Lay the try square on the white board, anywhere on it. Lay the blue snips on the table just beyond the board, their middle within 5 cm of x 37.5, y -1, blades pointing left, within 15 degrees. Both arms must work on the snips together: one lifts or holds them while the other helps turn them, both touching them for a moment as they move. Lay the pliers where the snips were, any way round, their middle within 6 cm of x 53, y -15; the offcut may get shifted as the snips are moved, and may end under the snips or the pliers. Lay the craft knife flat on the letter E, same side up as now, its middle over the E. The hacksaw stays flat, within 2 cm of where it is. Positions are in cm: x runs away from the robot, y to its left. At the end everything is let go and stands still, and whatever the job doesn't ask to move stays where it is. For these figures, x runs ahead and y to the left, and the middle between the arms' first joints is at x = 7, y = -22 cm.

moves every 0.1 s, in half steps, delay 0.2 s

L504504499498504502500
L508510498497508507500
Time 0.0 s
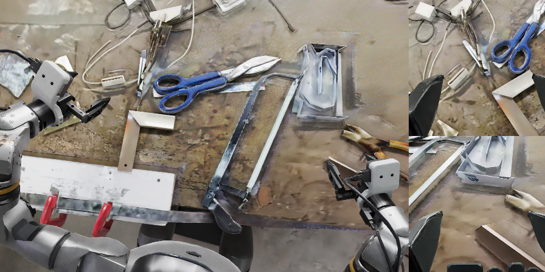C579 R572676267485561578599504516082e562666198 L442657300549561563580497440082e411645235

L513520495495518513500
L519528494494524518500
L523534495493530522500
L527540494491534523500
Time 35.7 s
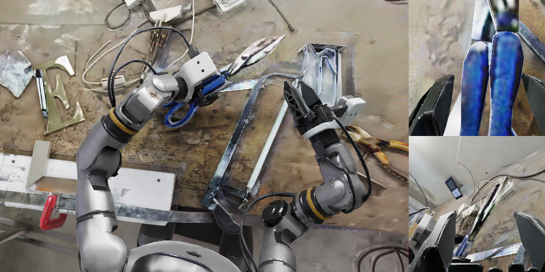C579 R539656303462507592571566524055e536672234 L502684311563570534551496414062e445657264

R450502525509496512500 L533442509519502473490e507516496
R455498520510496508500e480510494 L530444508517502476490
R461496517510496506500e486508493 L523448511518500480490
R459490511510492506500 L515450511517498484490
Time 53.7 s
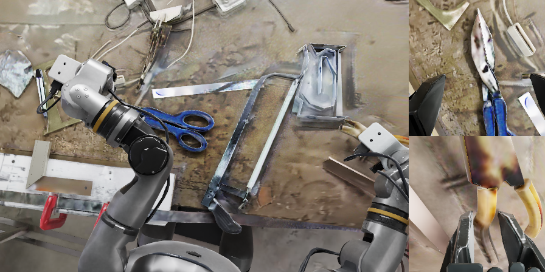C579 R602691270527593523569464562024e565647219 L439676300475596512544500590077e474637264

R507472505503504497490 L500506498
R509474504505502497490
R511478502505504497490
R509482502505502497490
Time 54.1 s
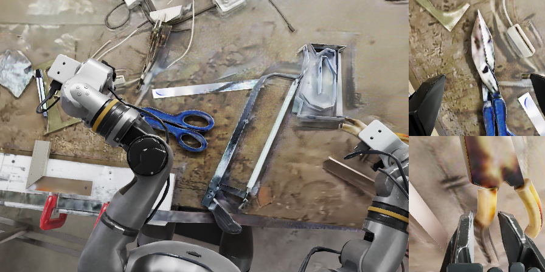C579 R601688271528593523569464563024e565646219 L439676300475596512544501590077e474636263

R509482502505502497490
R511482502505504497490
R509484502
R505488503
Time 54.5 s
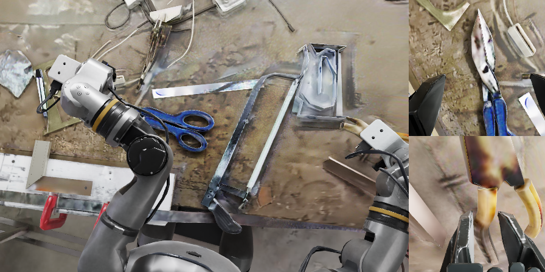C579 R602687271528593523569463562024e565646219 L439677300475596511544501590077e474636264

R503492503
R502496502
hold
hold
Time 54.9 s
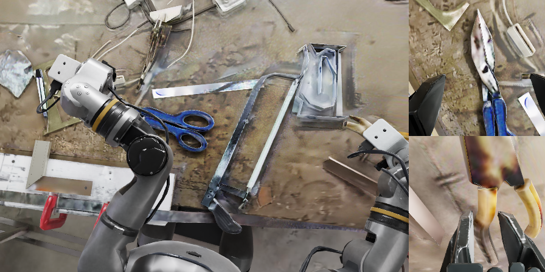C579 R603686271529593525570462561024e565645219 L439677300475596511544501590077e474635263

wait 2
R487498505500496500490
R474496512500494500490
R449496521500488500490
R432500525500484500490
R435502523500484500490
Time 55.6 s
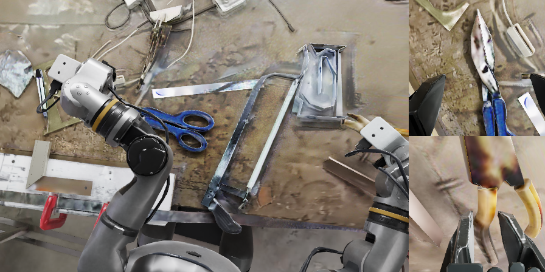C579 R600684273529592527568460562024e566645219 L439676300475596511544501590077e474635263

R433502523500484502490
R428502526500484502490
R422502528498482502490
R421498532500482500490
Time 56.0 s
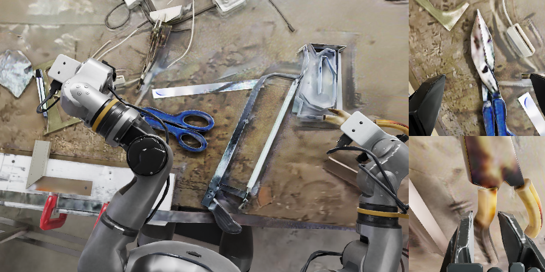C579 R590683277527591531562459567024e565646219 L439676300475596512544501590078e474635263

R421496532502482500490
R425498531502482500490
R425496529500482500490
R423496531500482500490
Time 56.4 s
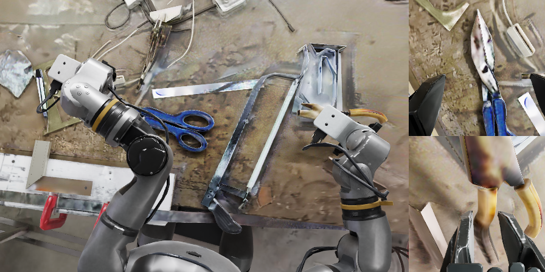C579 R576682283524591534554458573024e564646223 L439676300475596512544501590078e474635263

R423496531500482500490
R423498530502482500490e481490533
R423498530502482500490e479488533
R422504528500482502490
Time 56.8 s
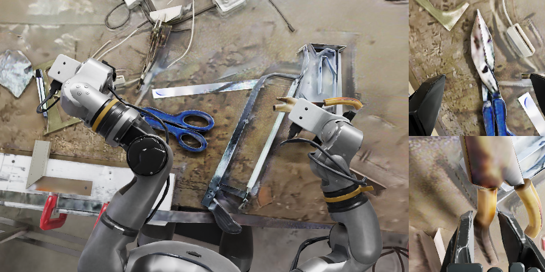C579 R564681289520590538546457578024e561647228 L439676300475596512544501590078e474635263

R418512528498480502490
R421508532500482500490
R427506531502484500490
R429508532504484499490
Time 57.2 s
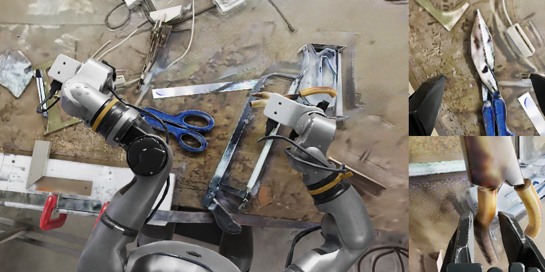C579 R550681294516590540537457582024e557646233 L439676300475596512544501590078e474635263

R427510533504482499490
R427510533504482499490
R427508533503482497490
R426508535503482497490
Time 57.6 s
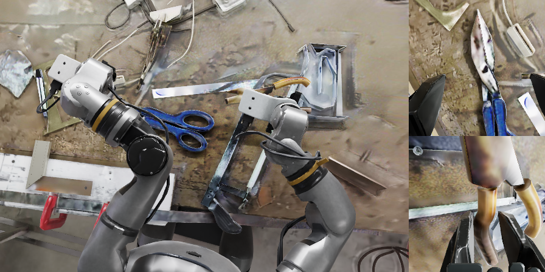C579 R538683299511590543528456585024e550647239 L439676300475596512544501590078e474635263

R427508533503482497490
R427510533504482499490
R425510533504482499490
R425510533502482500490
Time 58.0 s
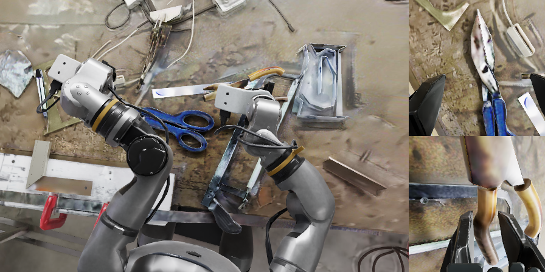C579 R525684304507589546519454587024e542648244 L439676300475596512544501590078e474635263

R427514533502482498490
R427518533502482498490
R438518524502484500490
R457526518502488500490
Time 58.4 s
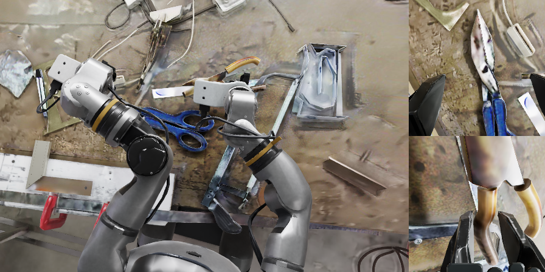C579 R513686310503588548510452587024e532648247 L439676300475596512544501590078e474635263

R468532513500492500490
R469532509500492500490
R477530505
R487524505
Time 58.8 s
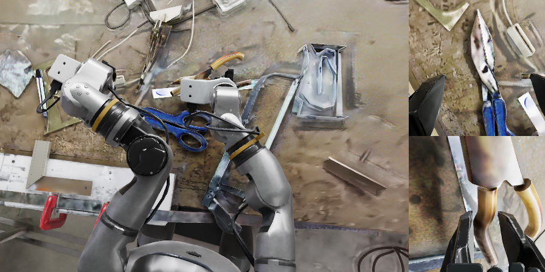C579 R506691314500587549505451587024e524648248 L439676300475596512544501590078e474635263

R486526501
R487526499
R487526497
R487520497
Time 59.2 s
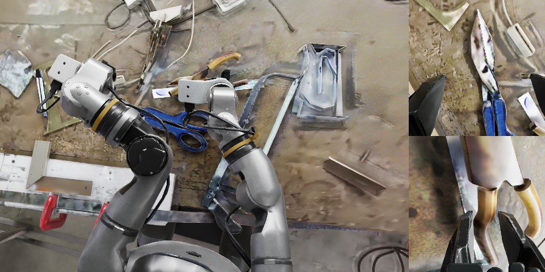C579 R505694315500587550505450587024e521649248 L439676300475596512544501590078e474635263

R487518495
R487520497
R487518497
R487516495
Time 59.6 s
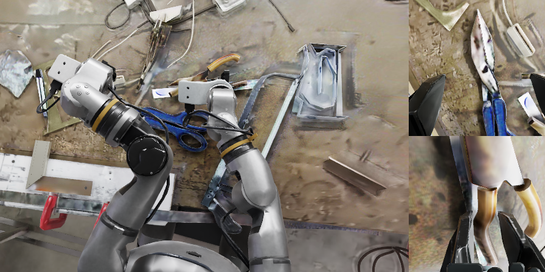C579 R505697315501587550505450587024e519650248 L439676300475596512544501590078e474635263

R489506498
R487506497
R487504495
R487502497
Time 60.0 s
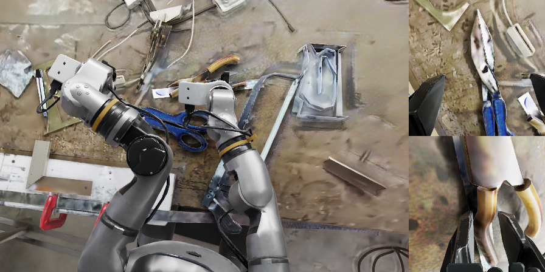C579 R505698315500587549505451587024e518650248 L439676300475596512544501590078e474635263

R487500497
R495504497
hold
hold
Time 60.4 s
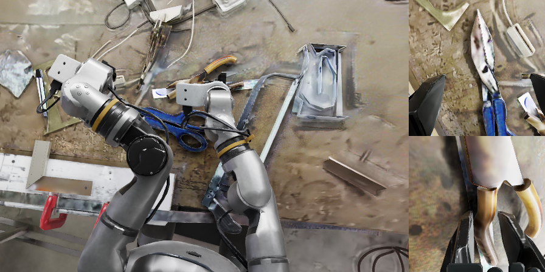C579 R503699315500587550503451587024e517651248 L439676300475596512544501590078e474635263

hold
R500500498500500500514
R500500498500500500508
R498500500500500500506
